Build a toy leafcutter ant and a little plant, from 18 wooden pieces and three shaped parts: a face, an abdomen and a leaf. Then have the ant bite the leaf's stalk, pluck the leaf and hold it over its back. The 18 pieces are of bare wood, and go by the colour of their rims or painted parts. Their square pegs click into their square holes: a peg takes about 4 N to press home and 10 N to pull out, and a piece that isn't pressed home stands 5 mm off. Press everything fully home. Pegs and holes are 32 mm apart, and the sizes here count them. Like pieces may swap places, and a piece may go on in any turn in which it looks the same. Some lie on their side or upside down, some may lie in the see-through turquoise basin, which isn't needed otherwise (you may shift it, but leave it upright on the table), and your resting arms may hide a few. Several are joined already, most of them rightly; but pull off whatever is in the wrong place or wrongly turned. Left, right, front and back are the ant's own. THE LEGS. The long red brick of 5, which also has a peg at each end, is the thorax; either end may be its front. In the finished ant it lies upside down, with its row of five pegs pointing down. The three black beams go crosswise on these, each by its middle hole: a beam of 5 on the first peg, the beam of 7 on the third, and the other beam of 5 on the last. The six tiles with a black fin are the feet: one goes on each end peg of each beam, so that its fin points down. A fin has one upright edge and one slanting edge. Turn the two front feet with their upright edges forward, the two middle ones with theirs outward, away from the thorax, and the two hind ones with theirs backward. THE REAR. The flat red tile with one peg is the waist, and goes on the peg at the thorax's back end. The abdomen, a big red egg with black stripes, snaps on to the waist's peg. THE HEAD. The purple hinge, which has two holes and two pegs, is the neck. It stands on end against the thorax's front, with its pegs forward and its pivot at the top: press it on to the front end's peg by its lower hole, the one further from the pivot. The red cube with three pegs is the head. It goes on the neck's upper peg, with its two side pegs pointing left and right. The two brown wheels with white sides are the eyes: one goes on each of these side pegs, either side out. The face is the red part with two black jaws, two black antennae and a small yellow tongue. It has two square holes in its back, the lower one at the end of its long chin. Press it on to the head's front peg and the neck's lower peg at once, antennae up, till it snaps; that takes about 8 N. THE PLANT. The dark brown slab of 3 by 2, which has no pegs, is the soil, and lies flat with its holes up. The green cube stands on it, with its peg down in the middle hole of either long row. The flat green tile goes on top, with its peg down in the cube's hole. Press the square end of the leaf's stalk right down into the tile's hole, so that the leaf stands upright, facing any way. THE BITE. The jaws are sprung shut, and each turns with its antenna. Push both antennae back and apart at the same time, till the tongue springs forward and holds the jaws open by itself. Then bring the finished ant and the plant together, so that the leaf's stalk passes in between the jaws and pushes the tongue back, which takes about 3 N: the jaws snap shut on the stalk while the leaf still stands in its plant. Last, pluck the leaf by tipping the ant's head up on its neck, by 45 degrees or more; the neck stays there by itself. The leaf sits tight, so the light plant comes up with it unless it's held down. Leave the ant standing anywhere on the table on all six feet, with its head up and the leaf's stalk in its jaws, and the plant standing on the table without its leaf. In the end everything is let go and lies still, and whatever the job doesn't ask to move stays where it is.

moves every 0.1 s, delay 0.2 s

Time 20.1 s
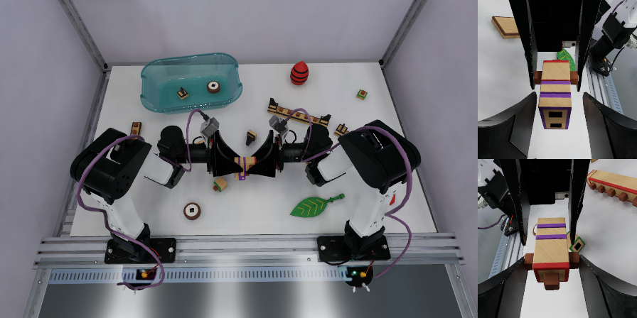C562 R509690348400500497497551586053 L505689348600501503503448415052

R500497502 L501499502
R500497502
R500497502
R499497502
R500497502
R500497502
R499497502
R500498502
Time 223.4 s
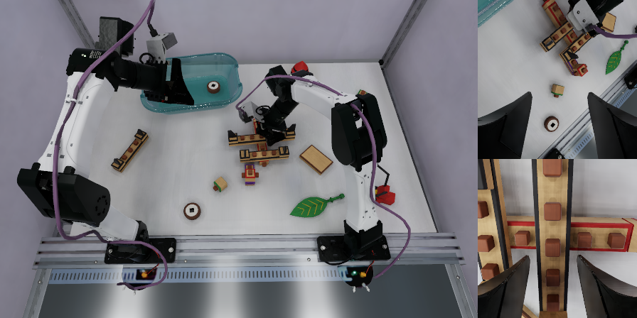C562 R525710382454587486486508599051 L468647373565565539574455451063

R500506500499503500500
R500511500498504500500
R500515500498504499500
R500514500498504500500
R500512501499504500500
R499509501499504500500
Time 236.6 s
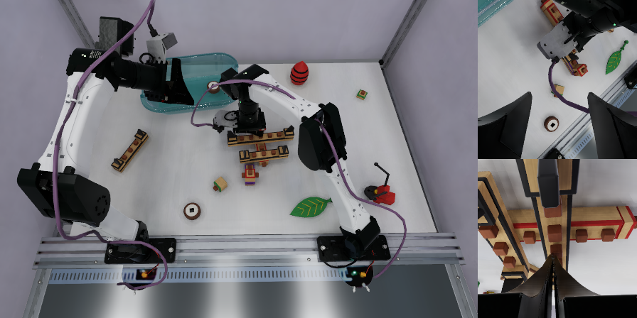C562 R518703381501600497488503599000 L468647373565565539574455451063

R499526498496499500500
R499529497495499500500
R499529497495499500500
R499530497494499500500
R499531495494499500500
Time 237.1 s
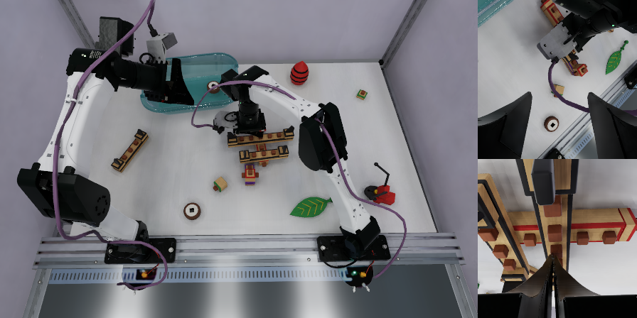C562 R518705380501600496488504599000 L468647373565565539574455451063

R498534494493499500500
R499536494492499500500
R499537493492499500500
R499537493492499500500
R499537493492499500500
R499537493492499500500
R499536493492499500500
R498536493492499500500
R499537493492499500500
R499536493492499500500
R499536493492499500500
R499536493492499500500
R499537493492499500500
R499518497496501500500
R500500501499502500500
R500495501
R500489501
R500484500
R502482497497501499500
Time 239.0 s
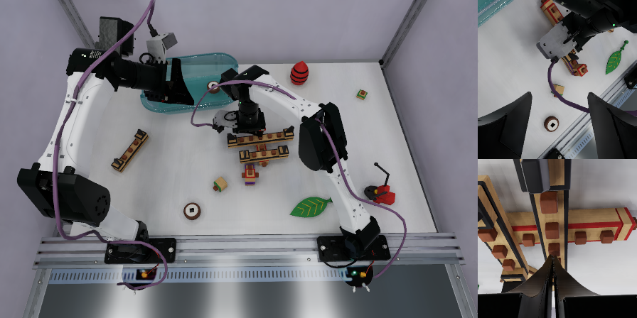C562 R517701382499600499488501599000 L468647373565565539574455451063

R504492496496501498500
R505503495495501497500
R505513494494500496500
R504516495494500496500
R502516497495500497500
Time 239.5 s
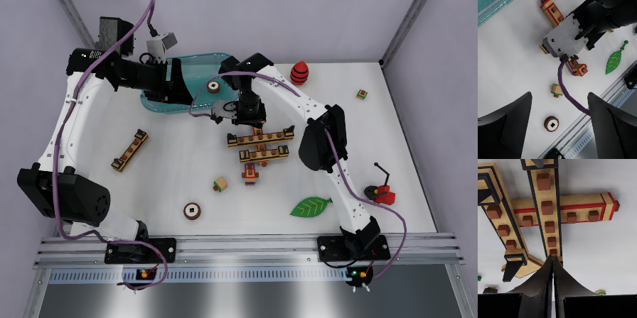C562 R517694381498600500489500599000 L468647373565565539574455451063

R501515499496500498500
R500514500497500498500
R500513500497500498500
R500513500497500498500
R500513500497500498500
R500514500497500498500
R500514500497500498500
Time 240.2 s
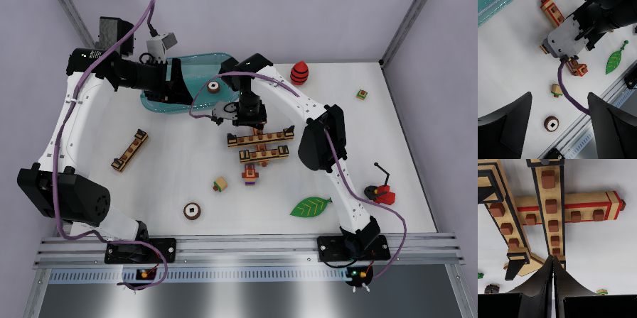C562 R518694381499600499489501599000 L468647373565565539574455451063

R501513499497500498500
R500509500
R500508500
R500508500
R501508499
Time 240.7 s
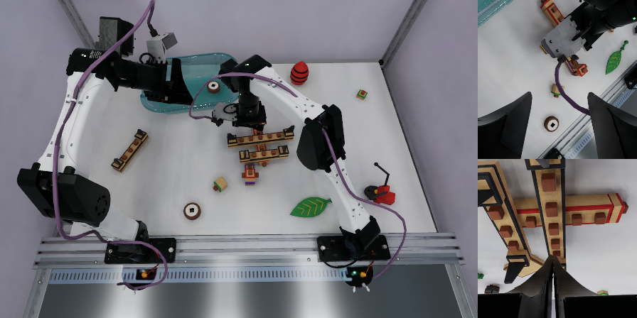C562 R518695381500600498489502599000 L468647373565565539574455451063

R501508499
R501509499
R501508499
R501508499
R501508499
R501508499
R501508499
R501508499
R510497501498506501540
R520484502499511502540
R532478503500517504540
R540471502501521506540
R532471498502517506540
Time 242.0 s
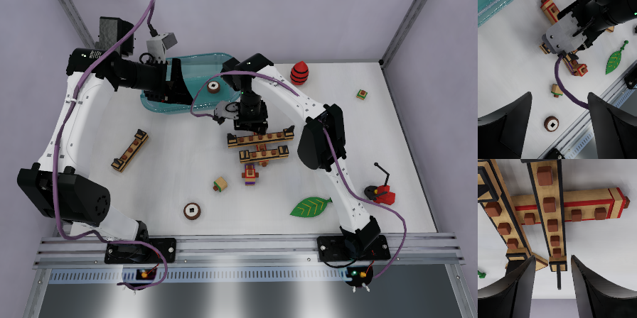C562 R522695383501600497496503600040 L468647373565565539574455451063

R523470496505515508529
R515476496506512508507
R514483493505512508500
R515483496506512509500
R524486497507517510500
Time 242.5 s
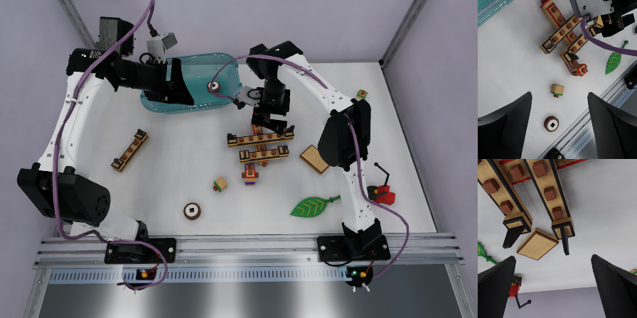C562 R535687381497600499516502599083 L468647373565565539574455451063

R533489495507521511500
R523492497507517510500
R522495495507518510500
R520499494508518510500
R515503492506515509500
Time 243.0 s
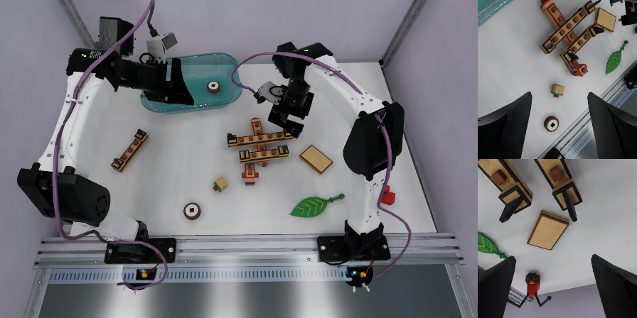C562 R548684379492600505538499593083 L468647373565565539574455451063

R519504490507516509500
R520506492509518510500
R516508492507515509500
R515514492507516509500
R512520495508515509500
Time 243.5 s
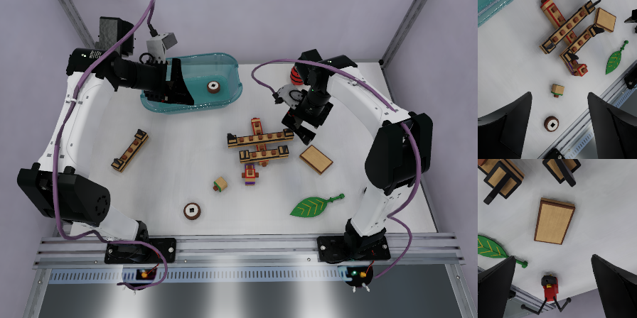C562 R559688371488599508556500583083 L468647373565565539574455451063

R512528490506515509500
R508529495505512507500
R500524504507508506500
R494522510507504506500
R493515509506502505500
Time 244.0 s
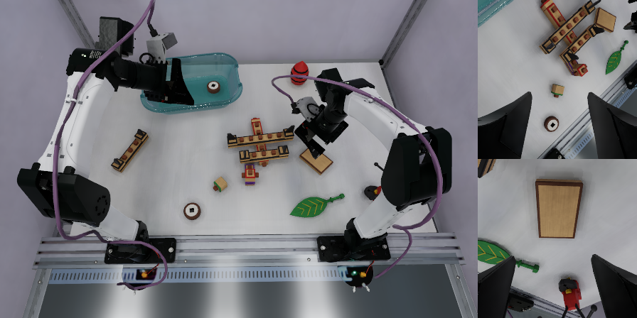C562 R565697366486598512569501572083 L468647373565565539574455451063

R494512508505502505500
R495512507505502504500
R496514504503502504500
R497515503502501504500
R497513504503501504500
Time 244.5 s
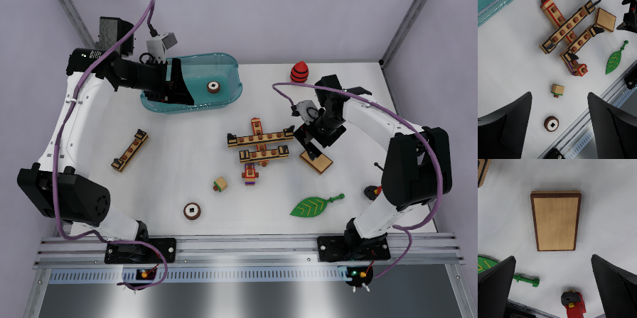C562 R565702366485598515571500570083 L468647373565565539574455451063

R497514504502501503500
R497515502502501503500
R497513502501501503500
R497511502501500503500
R497509502
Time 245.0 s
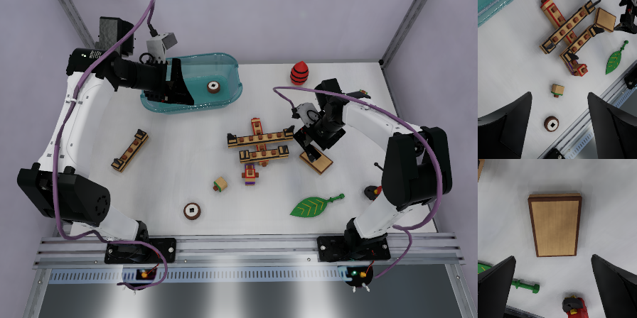C562 R565705367484597516572500570083 L468647373565565539574455451063

R496508502
R496509501
R496509501
R496509500
R497509500
R497509500
R497509500
R497509500
R497509500
R497507500
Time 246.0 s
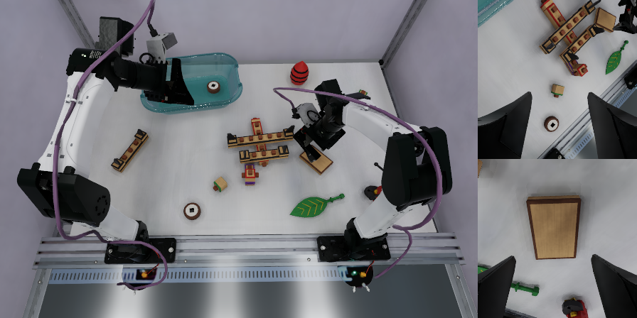C562 R565705367484597517572500569083 L468647373565565539574455451063

R497504501
R498502502
hold
hold
hold
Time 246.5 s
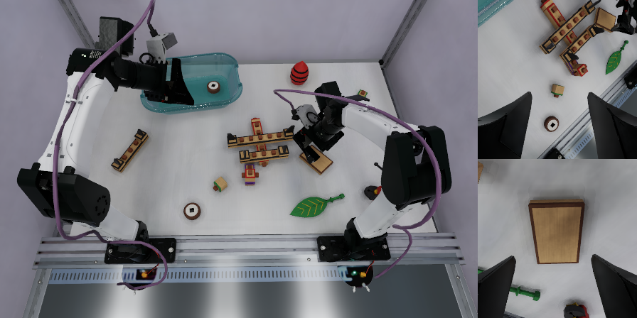C562 R564707367482597517572501569083 L468647373565565539574455451063

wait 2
R499509501
R499516502
R499520503500501500500
R499516504
R498511506
